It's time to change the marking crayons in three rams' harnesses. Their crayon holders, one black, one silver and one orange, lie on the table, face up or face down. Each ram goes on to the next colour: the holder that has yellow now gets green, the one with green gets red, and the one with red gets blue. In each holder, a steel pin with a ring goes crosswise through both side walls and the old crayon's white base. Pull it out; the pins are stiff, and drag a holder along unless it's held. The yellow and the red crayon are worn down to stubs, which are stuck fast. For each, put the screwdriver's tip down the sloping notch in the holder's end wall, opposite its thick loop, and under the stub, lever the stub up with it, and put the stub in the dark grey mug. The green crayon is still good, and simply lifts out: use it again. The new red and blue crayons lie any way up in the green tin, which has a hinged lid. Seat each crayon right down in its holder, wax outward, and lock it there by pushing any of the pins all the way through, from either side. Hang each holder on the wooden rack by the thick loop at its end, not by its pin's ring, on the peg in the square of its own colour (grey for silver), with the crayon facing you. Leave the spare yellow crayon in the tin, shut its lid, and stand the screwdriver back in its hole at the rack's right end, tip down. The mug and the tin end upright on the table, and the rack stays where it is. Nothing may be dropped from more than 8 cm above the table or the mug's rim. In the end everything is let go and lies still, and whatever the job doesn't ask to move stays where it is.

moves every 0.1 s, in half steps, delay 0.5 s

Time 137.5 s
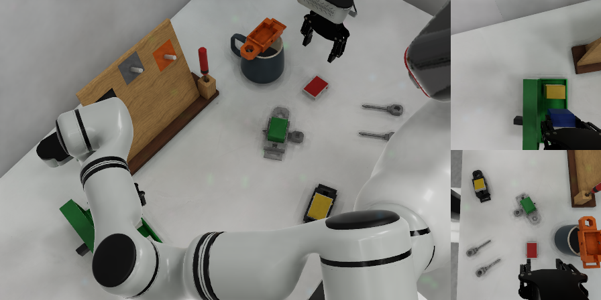C560 R540740452492600495424497564054e600652449 L455751362501600498577500564047e475662310

R462500514
R479500508502500498500
R481498506
R481498508502500500500
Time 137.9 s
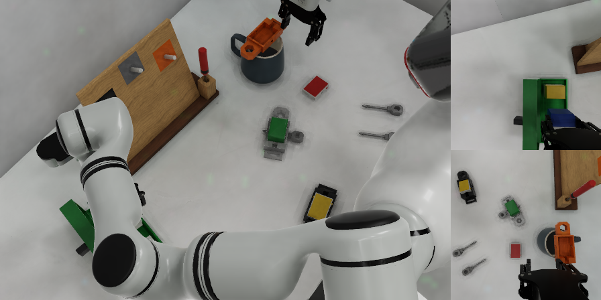C560 R530737457492600501423494564054e588649447 L455751362501600498577500564047e475662310

R481498508
R483500506502500500500
R485500504
R485500504502500500500
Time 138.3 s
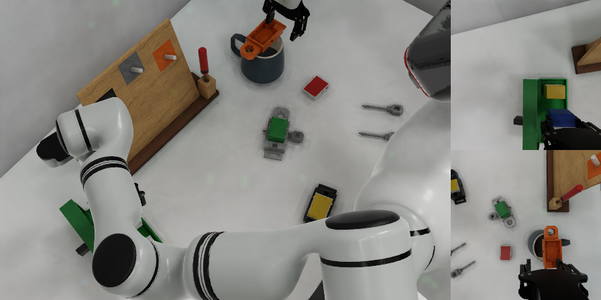C560 R524737459493600503423493563054e581648445 L455751362501600498577500564047e475662310

R487500507
R485498504502500500500
R492498501
R496500500
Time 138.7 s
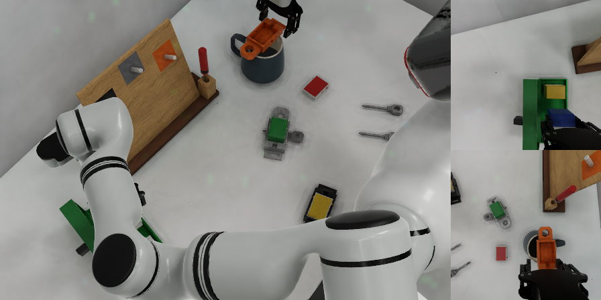C560 R521737461493600504423492563054e577647443 L455751362501600498577500564047e475662310

hold
hold
R498516504
R497532506502498498500
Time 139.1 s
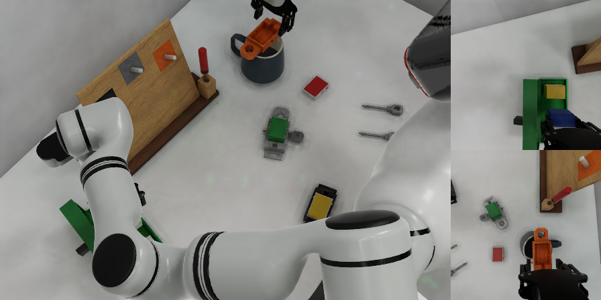C560 R519736462493600505423491563054e574646441 L455751362501600498577500564047e475662310

R498536504
R496534500
R498520500
R498506500
R498498500500500502476
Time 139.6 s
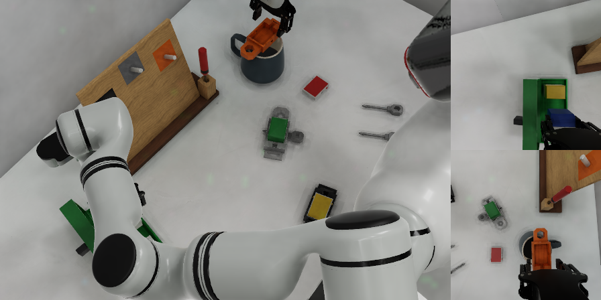C560 R519740463494600506423491563054e573647440 L455751362501600498577500564047e475662310

R498498500500500502476
R502500502500500500485
R502500502500502500488
R498500500500500500488
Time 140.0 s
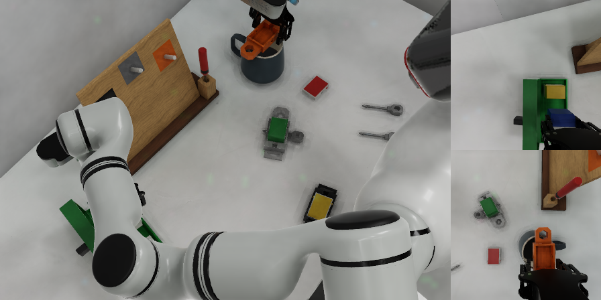C560 R519744463494600506422491562054e570649437 L455751362501600498577500564047e475662310

R498500500500500500488
hold
hold
R500482498
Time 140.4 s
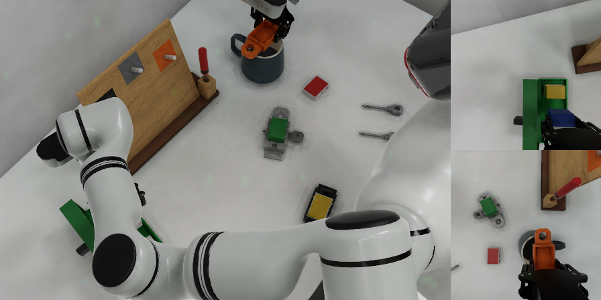C560 R518744463493600506422491562043e571649438 L455751362501600498577500564047e475662310

R500464498
R504470500
R509484495
R525496471
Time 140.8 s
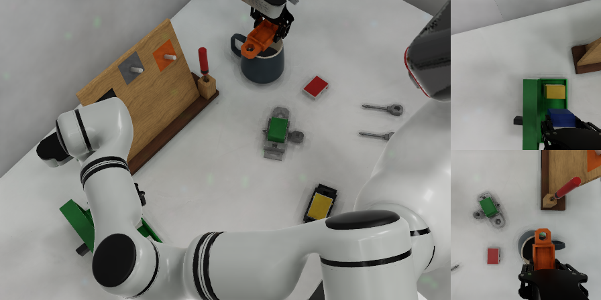C560 R518744463494600506422491562043e571648438 L455751362501600498577500564047e475662310

R537502454498500498490
R532504469
R526504469
R532506451500500498490
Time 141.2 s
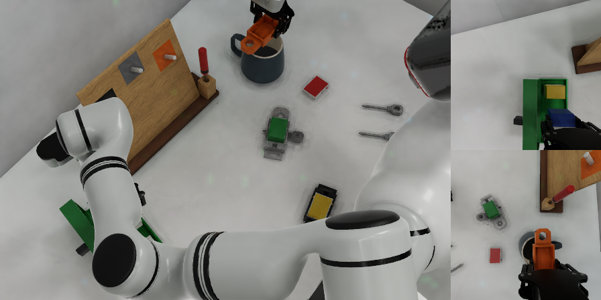C560 R518739461493600506423491563043e574648441 L455751362501600498577500564047e475662310

R537510442
R532512445500498496490e523528497
R529514441e515532492
R523514436
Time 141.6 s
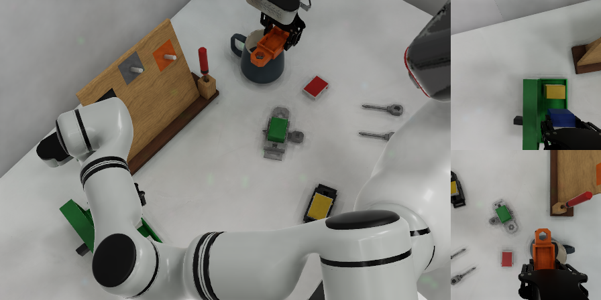C560 R524739453493600505423492563043e581651444 L455751362501600498577500564047e475662310

R521518436498496498490
R519520436
R516520433498498498490
R509522435
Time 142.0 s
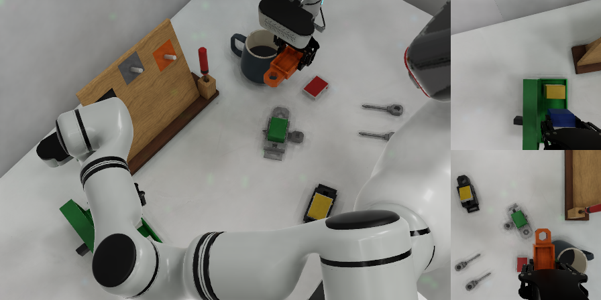C560 R530742440495600504423494563043e586655444 L455751362501600498577500564047e475662310

R505524434498498498490
R503524434
R499526436498498496490
R494528433
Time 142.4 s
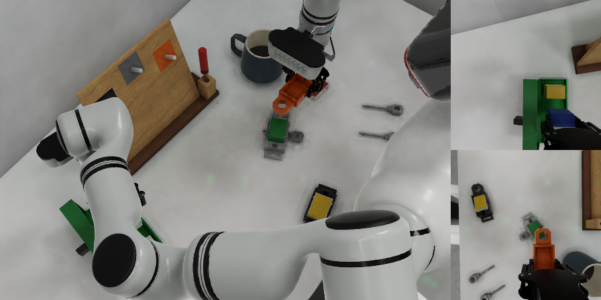C560 R534745426496600503422495562043e587660441 L455751362501600498577500564047e475662310

R491528437
R487530438498498498490
R484528444
R483524452
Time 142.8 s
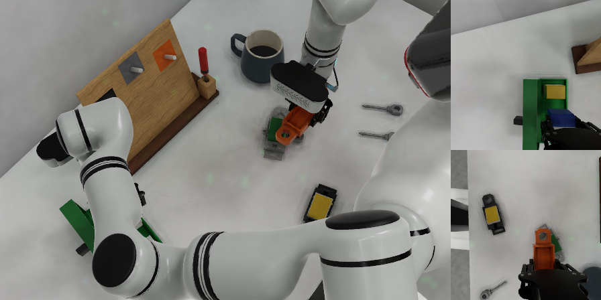C560 R535750413498600502422497562043e584665435 L455751362501600498577500564048e475662310

R488518460
R494510479
R494510485
R491512487
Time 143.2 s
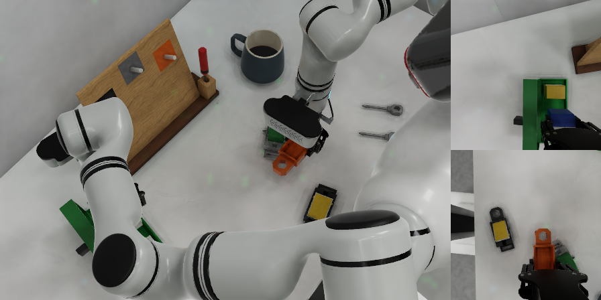C560 R532756401499600501422499562043e578669428 L455751362501600498577500564048e475662310

R492510481498500498490e481488494
R494508485e480484498
R493506491
R495506493
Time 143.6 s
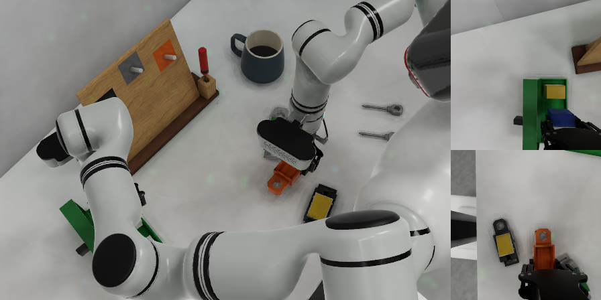C560 R530759395499600501421499562043e575670424 L455751362501600498577500564048e475662310

R495508489
R495508489
R497506494e486486500
Re489486505
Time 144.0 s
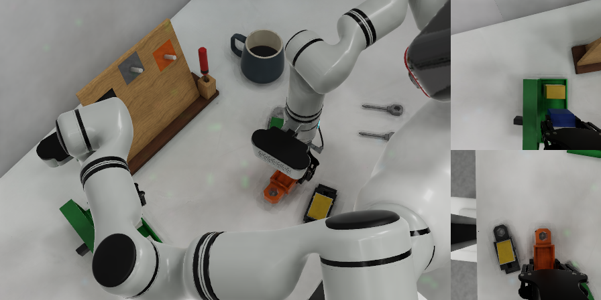C560 R529761392500600500422500562043e572669422 L455751362501600498577500564048e475662310

R499498506
R499500506
hold
hold
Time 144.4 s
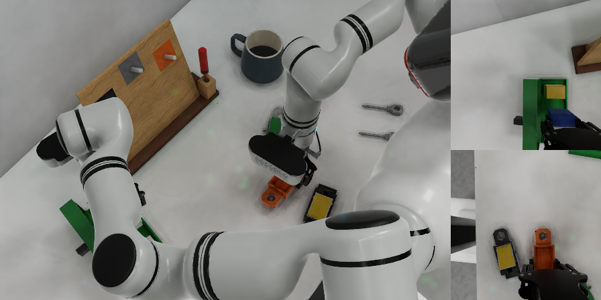C560 R528762389500600500421500562043e570669420 L455751362501600498577500564048e475662310

hold
hold
R500508500
R500516500
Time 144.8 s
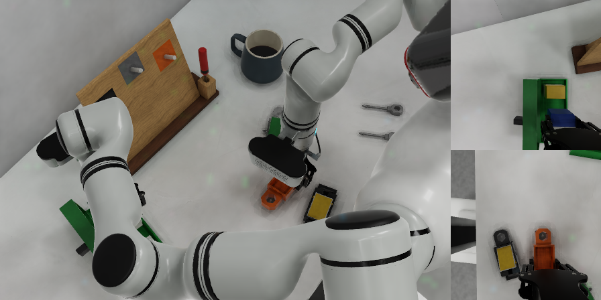C560 R528762389500600500422500562043e569668421 L455751362501600498577500564048e475662310

R502518498
R502514498
R500506498500500500514e494492503
R500502498500500500513e494490503
R498500502500500500509
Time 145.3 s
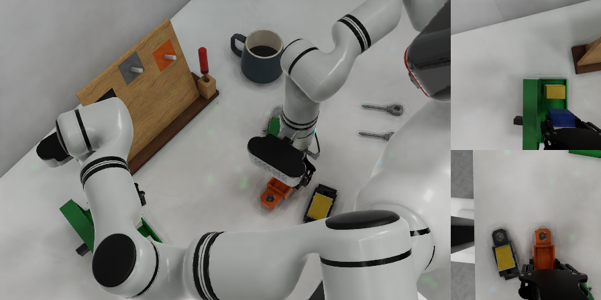C560 R528763390500600500422500562043e569668421 L455751362501600498577500564048e475662310

hold
hold
hold
hold
